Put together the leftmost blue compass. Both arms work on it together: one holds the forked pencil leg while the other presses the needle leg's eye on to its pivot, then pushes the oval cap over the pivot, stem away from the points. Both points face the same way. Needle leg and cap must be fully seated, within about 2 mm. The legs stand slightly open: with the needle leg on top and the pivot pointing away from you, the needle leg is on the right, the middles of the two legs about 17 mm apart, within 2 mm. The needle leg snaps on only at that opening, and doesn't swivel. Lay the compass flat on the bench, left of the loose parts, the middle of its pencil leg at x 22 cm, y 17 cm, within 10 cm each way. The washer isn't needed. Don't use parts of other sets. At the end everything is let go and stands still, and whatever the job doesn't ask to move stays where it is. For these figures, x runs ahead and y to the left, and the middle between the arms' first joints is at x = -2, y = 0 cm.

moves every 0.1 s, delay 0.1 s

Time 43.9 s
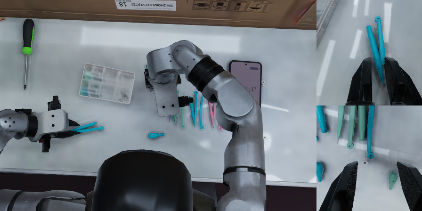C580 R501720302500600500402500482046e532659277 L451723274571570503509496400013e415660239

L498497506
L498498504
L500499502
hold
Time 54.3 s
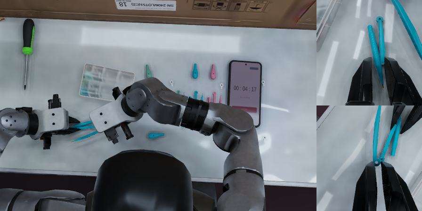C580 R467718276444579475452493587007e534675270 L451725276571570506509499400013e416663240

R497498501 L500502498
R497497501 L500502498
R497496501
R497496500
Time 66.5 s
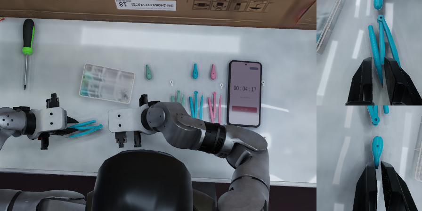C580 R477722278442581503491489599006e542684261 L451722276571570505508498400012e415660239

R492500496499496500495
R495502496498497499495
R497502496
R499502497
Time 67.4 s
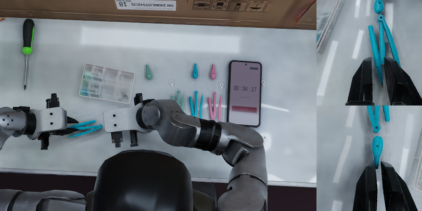C580 R474722278442582501487490599006e540683262 L451722276571570505508498400012e415660239

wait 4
R500500499
R499501498500499501495
R497500498
R495500498
R495501499
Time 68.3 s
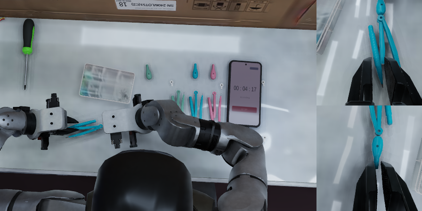C580 R473722277441581499485490598006e540683262 L451722276571570505508498400012e415660239

R495501500
R494500499
R493500499
R492499499 L502498500
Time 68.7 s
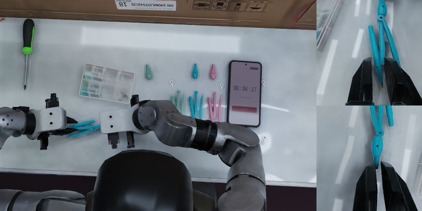C580 R472722276442582499486492599006e538683262 L450722276570571505509498400012e415660239

R491498499 L502498500
R490497498 L502498500
R493500500
R495500499
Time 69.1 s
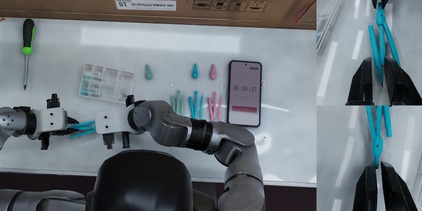C580 R469722276441581499486491599006e536683263 L451721276571570504508498400012e415660239

R496501500
R495500499
R495499499
R496499498
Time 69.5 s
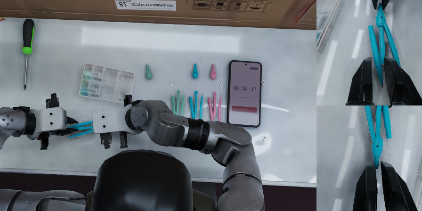C580 R469722276442582499486491599006e534683263 L450722276571571504509498400012e415660239

R497499498
R497499498
R497499498
R497499498
R497498498
R498498499
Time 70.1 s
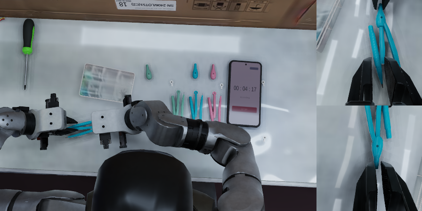C580 R468722276442582499486491599006e534683263 L450722276570571505509498400012e415659239

R498499499
R498499499
R500500500500500500495
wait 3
R500500500500500500514
R500500500500500500513
R500500500500500500510
R504502502 L498503499
R503502502 L498503499
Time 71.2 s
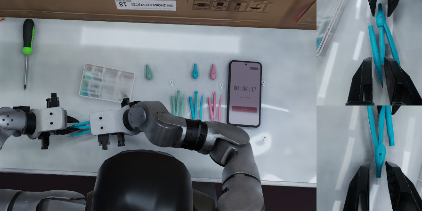C580 R467722276441581499485491598018e534683263 L451721276572569505508499400012e415659239

R503502502 L498503499
R503501502 L498502499
R520492504 L499501499
R538483506
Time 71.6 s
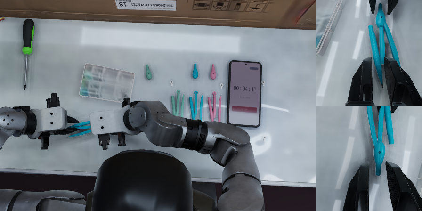C580 R468722276442581499485491599018e536683263 L451721276571570505508498400012e415660239

R557474508497504503500 L499502499
R563470507495507506500 L499504499500500499490
R566468509494509508522 L499506499501500497490
R564467510495509510522 L500507499501500496490
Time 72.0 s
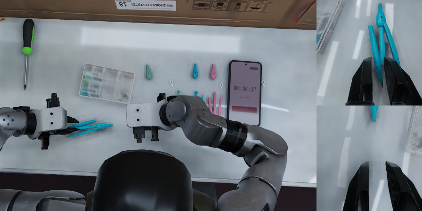C580 R490716278441581500494495600023e552679259 L451722276572569505509499400012e415660239

R550472510496507509513 L499506499500500497490
R538477510498506508500 L499506498500500498490
R517484508500502505500 L499504499
R510492506501502502500 L499503499500500498490
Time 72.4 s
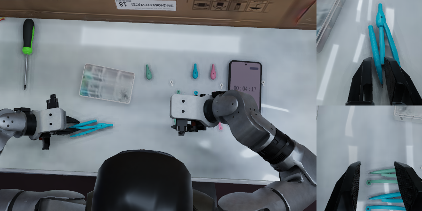C580 R507708280435576501503501600040e566674249 L451724276574567506509499400012e416664239

R502496503 L499502498
R502498503
R502499502
R502499502
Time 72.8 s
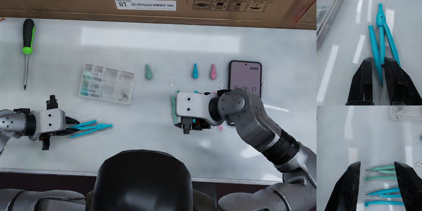C580 R508707281434575502503500600040e567673248 L451725276575566506509499400012e416665239

R502499502
hold
hold
hold
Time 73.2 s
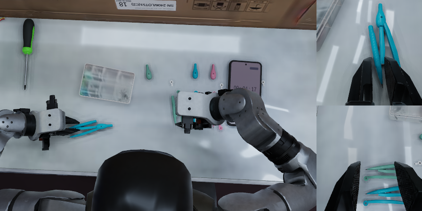C580 R508707281434575503504500600040e567673247 L451725276575566506509499400012e416665239

hold
L500500500500500500514
L500500501500500500505
hold
hold
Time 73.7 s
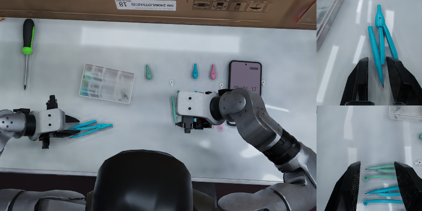C580 R508707281434575503504500600040e567673247 L451725276575566506509499400019e416665239

L500495501
L500489501
L498481501
L495477501
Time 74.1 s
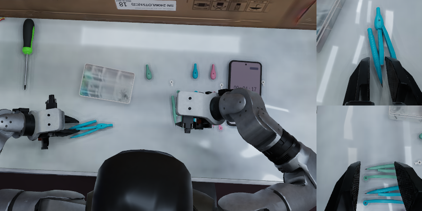C580 R508707281434575503504500600040e567673247 L450723276575566506509498400017e416663239

L492474501
L491473500
L491477501501501500518
L492482501501501499518
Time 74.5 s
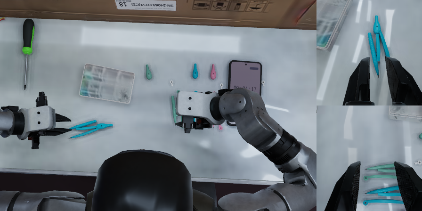C580 R508707281434575503504500600040e567673247 L447715276575566506509498400020e415656238

L496490501501500499511
L497495501
L498497502
L498498502
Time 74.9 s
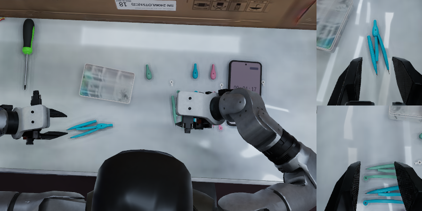C580 R508707281434575503504500600040e567673247 L446712275576565505509498400035e414654238

L498499502
L498499502
hold
hold
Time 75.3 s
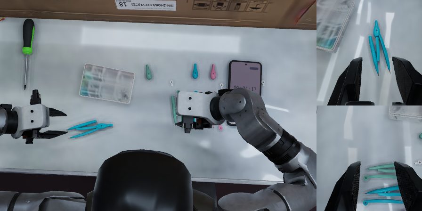C580 R508707281434575503504500600040e567673247 L446711276576565506509498400035e414654238

hold
hold
hold
hold
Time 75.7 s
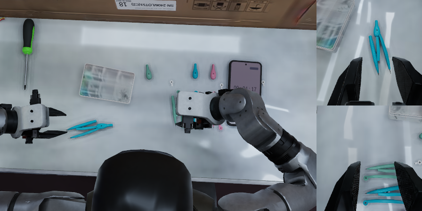C580 R508707281434575503504500600040e567673247 L446711276575565506509498400035e414654238

hold
hold
hold
hold
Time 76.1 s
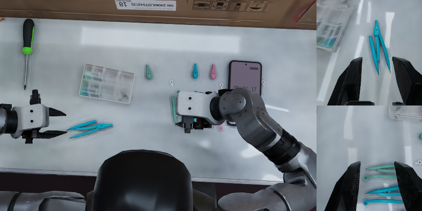C580 R508707281434575503504500600040e567673247 L446711276575565506509498400035e414654238

hold
hold
hold
hold
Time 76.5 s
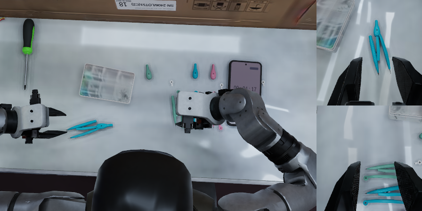C580 R508707281434575503504500600040e567673247 L446711276575565506509498400035e414654238

done
